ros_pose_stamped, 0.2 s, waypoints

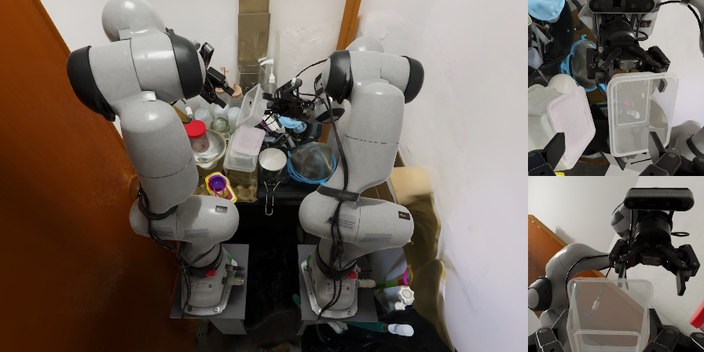R 452 48 380, -35 80 48, 36 59 -72, 81. L 453 140 377, -31 -79 -53, -35 -42 84, 89. Camera -309 -5 959, 60 3 -80, 2 -100 -2
right_pose: {position: {x: 0.4521, y: 0.0482, z: 0.3798}, orientation: {x: -0.445, y: -0.247, z: -0.082, w: 0.857}}
right_gripper: {position: 0.0810}
left_pose: {position: {x: 0.4532, y: 0.1401, z: 0.3769}, orientation: {x: 0.841, y: -0.237, z: -0.049, w: 0.484}}
left_gripper: {position: 0.0892}

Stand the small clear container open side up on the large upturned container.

right_pose: {position: {x: 0.4482, y: 0.0492, z: 0.3787}, orientation: {x: -0.450, y: -0.245, z: -0.084, w: 0.855}}
right_gripper: {position: 0.0406}
left_pose: {position: {x: 0.4524, y: 0.1362, z: 0.3751}, orientation: {x: 0.843, y: -0.235, z: -0.050, w: 0.482}}
left_gripper: {position: 0.0493}
